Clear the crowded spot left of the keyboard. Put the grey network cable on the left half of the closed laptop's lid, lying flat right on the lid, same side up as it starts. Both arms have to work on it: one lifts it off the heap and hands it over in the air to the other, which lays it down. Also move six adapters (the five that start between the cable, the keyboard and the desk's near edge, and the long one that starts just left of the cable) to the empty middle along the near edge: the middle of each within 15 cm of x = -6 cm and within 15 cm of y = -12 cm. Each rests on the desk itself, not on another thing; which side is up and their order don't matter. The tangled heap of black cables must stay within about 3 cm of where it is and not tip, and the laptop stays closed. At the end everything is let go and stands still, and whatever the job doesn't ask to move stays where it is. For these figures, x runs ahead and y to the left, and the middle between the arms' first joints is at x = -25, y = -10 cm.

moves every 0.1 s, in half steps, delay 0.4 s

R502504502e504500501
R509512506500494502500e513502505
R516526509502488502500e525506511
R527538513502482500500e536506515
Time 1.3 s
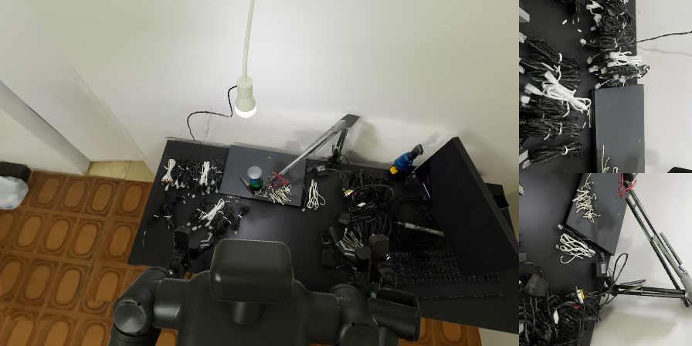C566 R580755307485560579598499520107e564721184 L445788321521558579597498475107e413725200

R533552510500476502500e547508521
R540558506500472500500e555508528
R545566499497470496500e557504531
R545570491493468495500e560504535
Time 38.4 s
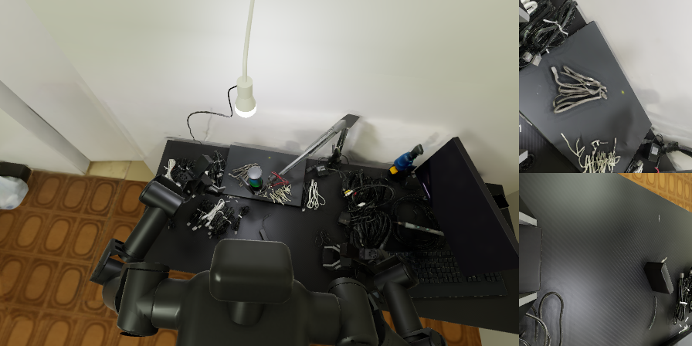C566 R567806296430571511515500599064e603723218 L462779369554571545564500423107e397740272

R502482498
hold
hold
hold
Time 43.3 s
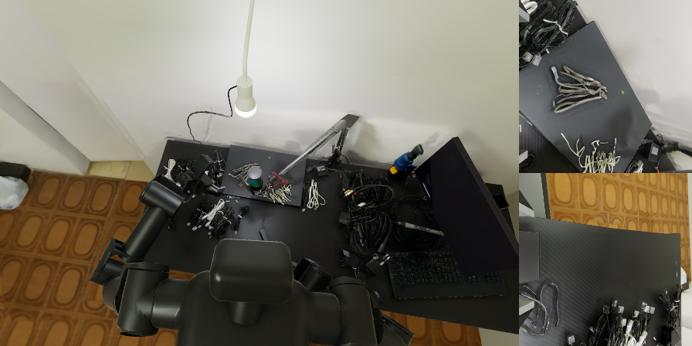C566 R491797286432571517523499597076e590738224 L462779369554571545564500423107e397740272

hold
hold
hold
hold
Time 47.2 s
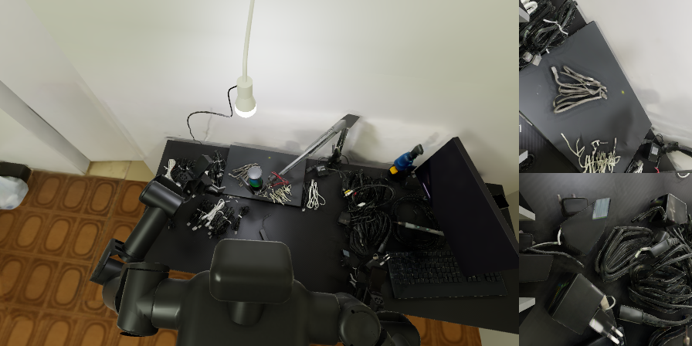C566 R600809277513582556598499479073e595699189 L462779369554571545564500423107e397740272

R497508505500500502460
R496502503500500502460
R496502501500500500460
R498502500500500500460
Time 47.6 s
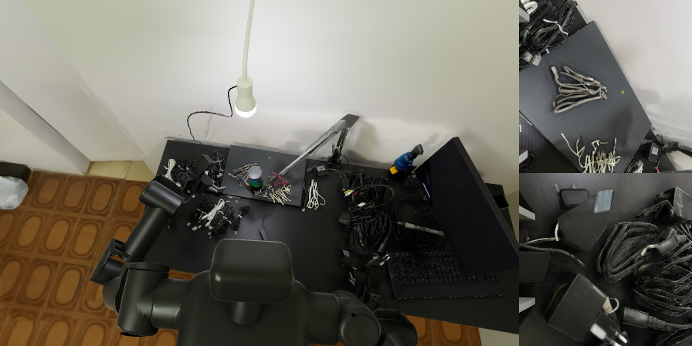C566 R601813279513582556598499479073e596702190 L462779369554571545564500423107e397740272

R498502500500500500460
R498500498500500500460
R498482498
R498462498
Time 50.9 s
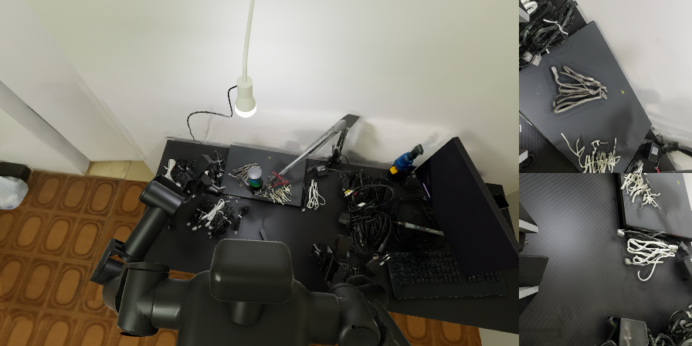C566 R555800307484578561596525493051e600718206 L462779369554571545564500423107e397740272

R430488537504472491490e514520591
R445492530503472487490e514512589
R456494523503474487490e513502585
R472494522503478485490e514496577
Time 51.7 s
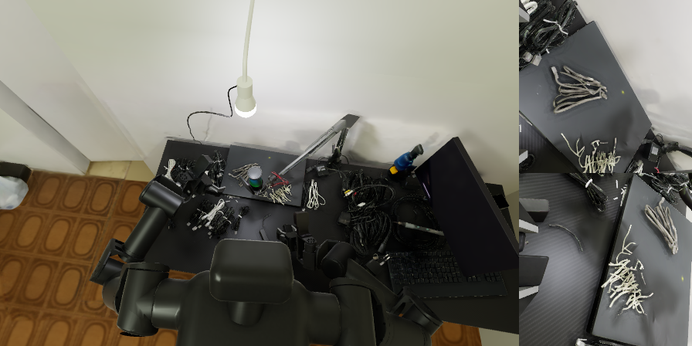C566 R526796321470579554594516529051e605728240 L462779369554571545564500423107e397740272

R510502510502490487490e507486533
R512502508500494490490e505490525
R507502505501496494490e503492516
R505502503e501496506
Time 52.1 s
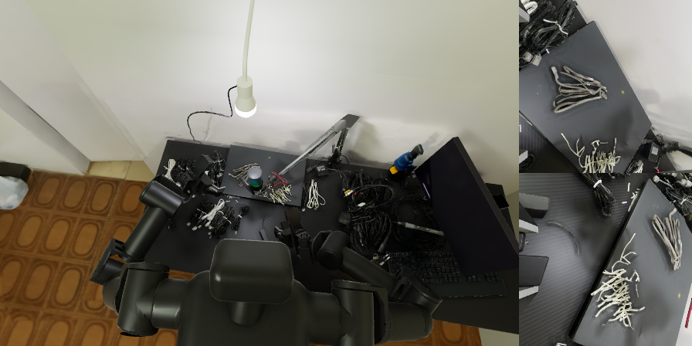C566 R525796324473580553592506539051e607726250 L462779369554571545564500423107e397740272

hold
hold
hold
hold
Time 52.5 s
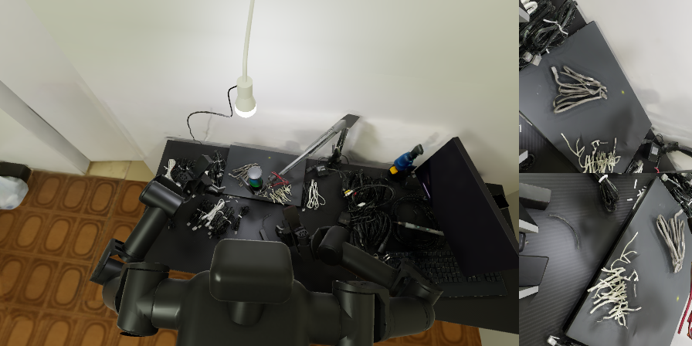C566 R527796325475582552591500542051e608724254 L462779369554571545564500423107e397740272

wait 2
R502512500
R502524500
R497532496
R497532495
R497528495
R497528495
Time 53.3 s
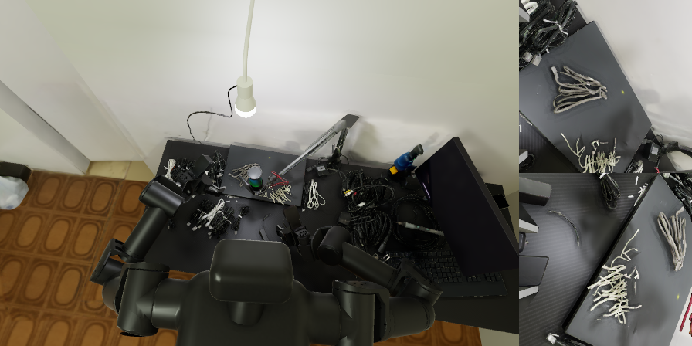C566 R528798326476581553591499542051e607724254 L462779369554571545564500423107e397740272

R497528495
R497530495
R497530496
R497530496
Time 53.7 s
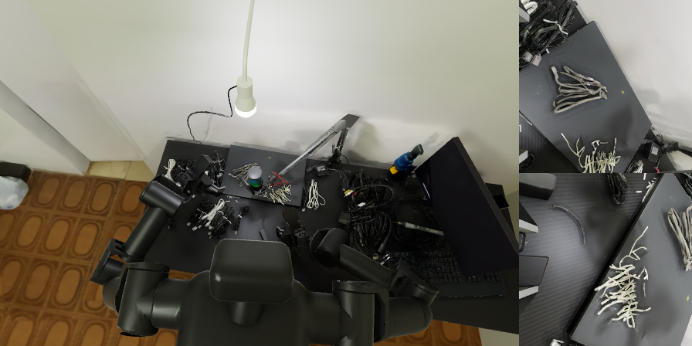C566 R528804326476582553591499542051e606726254 L462779369554571545564500423107e397740272

R497530496
R495524495
R495512495498500500517
R495504497500500500517
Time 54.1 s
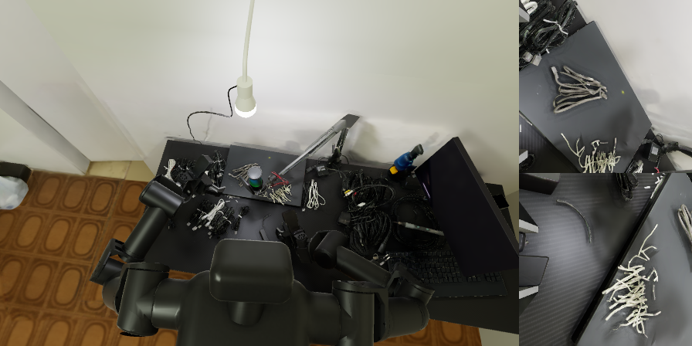C566 R528809326476582553591499542051e604728253 L462779369554571545564500423107e397740272

R497502496500500500514
R499502496
R499502496
R499502496
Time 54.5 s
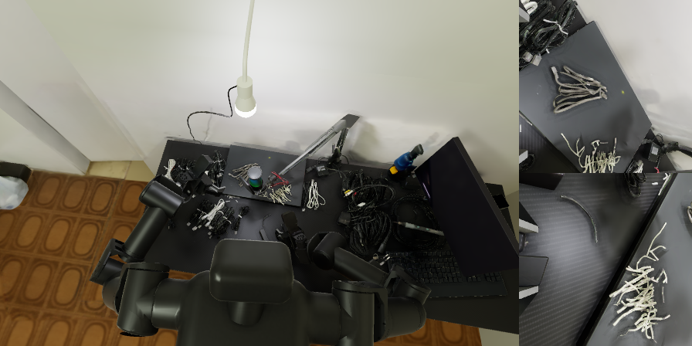C566 R528813326476582553591499542063e603729253 L462779369554571545564500423107e397740272

hold
R502462491
R505424485
R525398485502516500516
R545394481502532500516
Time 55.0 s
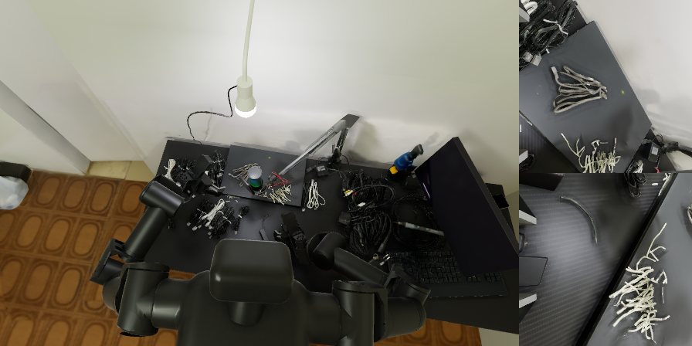C566 R527813325476582553591499542066e604728253 L462779369554571545564500423107e397740272

R528436486502520502511
R507480496
hold
R499498504
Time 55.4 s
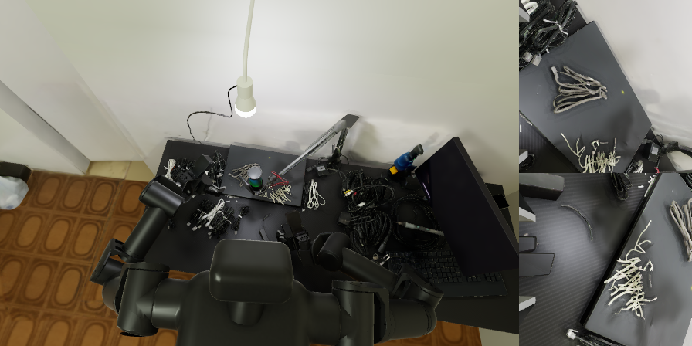C566 R533795321483582554595499531080e609723251 L462779369554571545564500423107e397740272

R499496504
R499496504
hold
hold
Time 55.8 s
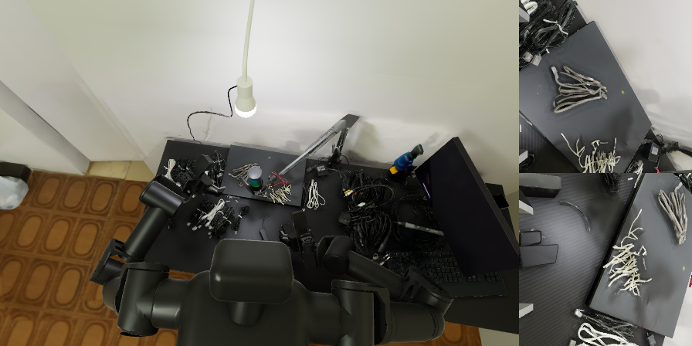C566 R534793320484582555596499529082e611720249 L462779369554571545564500423107e397740272

hold
R496498501e498502498
R488498502501502506500e494510489
R481496506504508511500e487520476
R477498507506512517500e480528463
R479498506504516522500e473534448
R491500506504522522500e466534433
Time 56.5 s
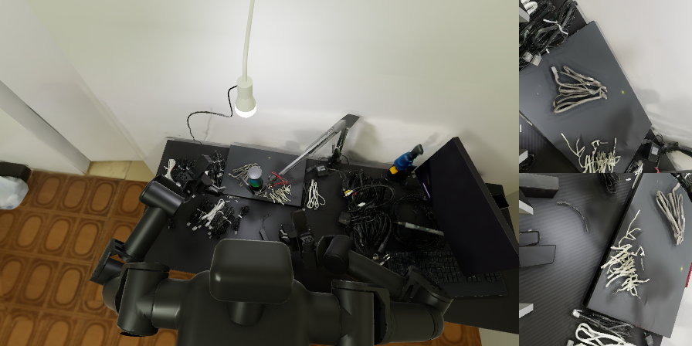C566 R533792321483581556596500529082e610721247 L462779369554571545564500423107e397740272

R507504505506528521500e461532420
R530510498506532519500e456524407
R559518488503538514500e454514395
R589526474502540508500e451500388
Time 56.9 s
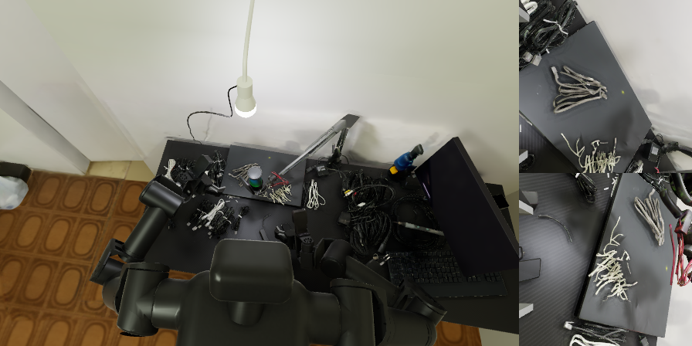C566 R528790324478575562597513519082e605727238 L462779369554571545564500423107e397740272

R612534457500540502500e450484384
R634540436499542494500e450470386
R644538417495540487500e451456392
R647534403492534483500e453448399
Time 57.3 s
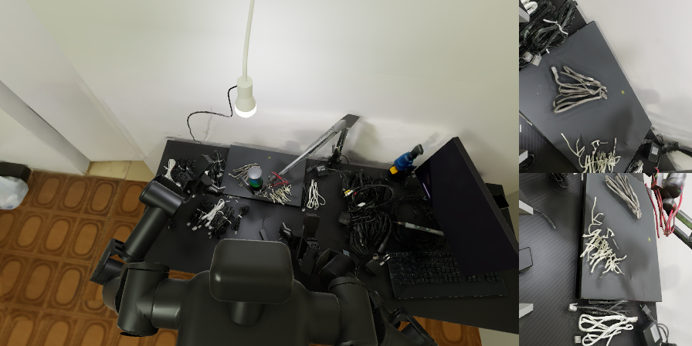C566 R538792324487569571597523496082e596729219 L462779369554571545564500423107e397740272

R642524395492528481500e458442413
R629516394490524480500e463440428
R607508405490518480500e470446443
R580504424493514485500e477458460
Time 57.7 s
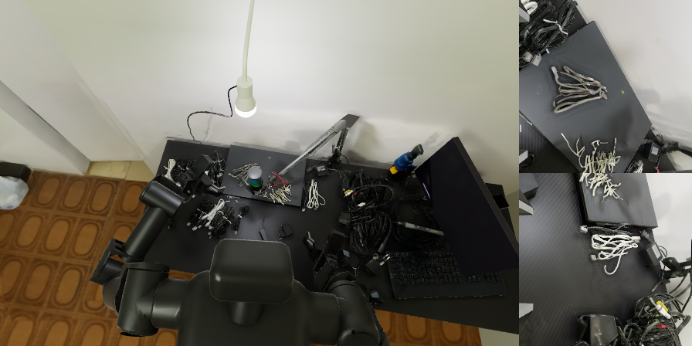C566 R566798310511569571594516470082e587723198 L462779369554571545564500423107e397740272

R547502452494508491500e487474476
R520502478495502497500e494488491
R505500493
hold
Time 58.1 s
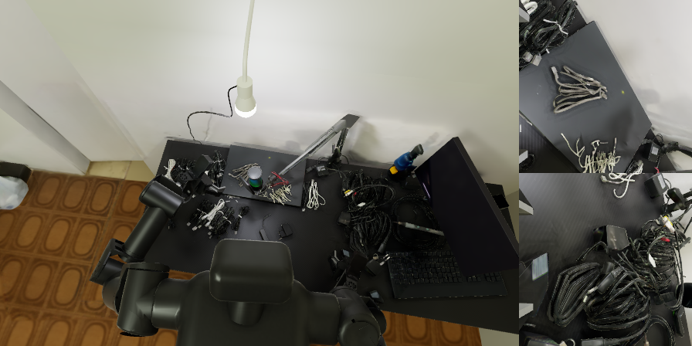C566 R588799293529570565590502457082e581714186 L462779369554571545564500423107e397740272

hold
hold
hold
R501512504
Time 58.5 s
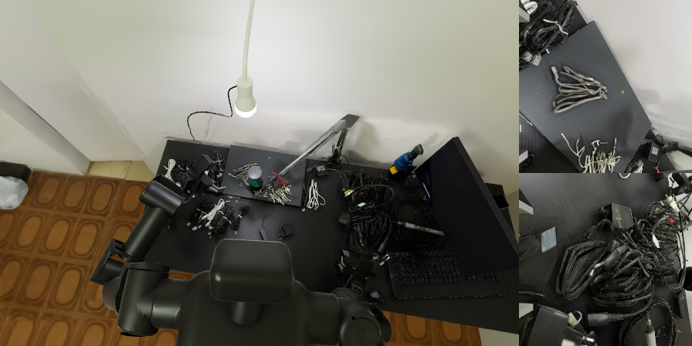C566 R591799290531571564590500457082e579711184 L462779369554571545564500423107e397740272

R504524507
R504530509
R502528510
R502528510
R502530510502498500500
R502530510
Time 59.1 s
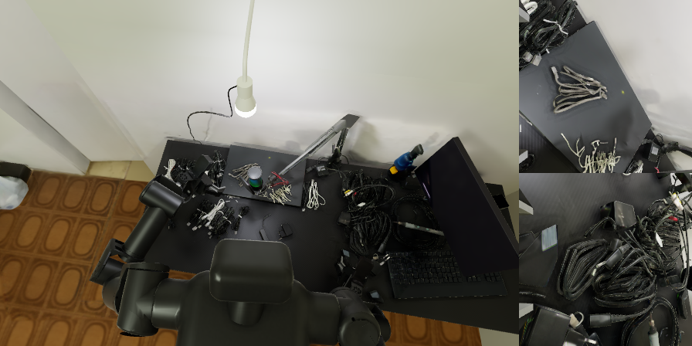C566 R592802291531571564590500457082e579713185 L462779369554571545564500423107e397740272

R501522504
R501520506
R502526508
R502520508
